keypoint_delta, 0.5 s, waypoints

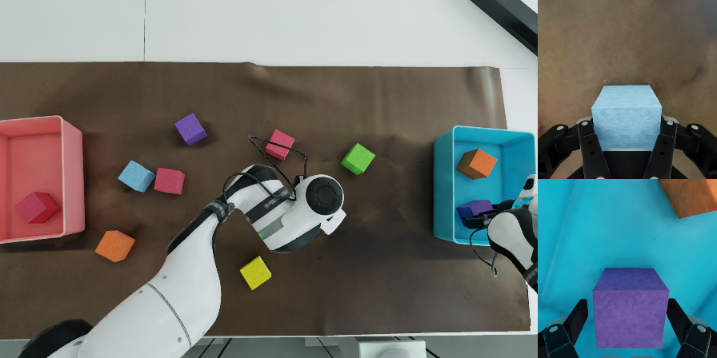R 628 852 10, 0 100 0, 93 0 37, 88. L 111 863 42, 0 100 0, 5 0 -100, 62. Camera 899, 3 99 13, 100 -3 0

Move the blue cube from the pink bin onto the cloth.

R502501502496500499504500501 L499500501499500540502500461
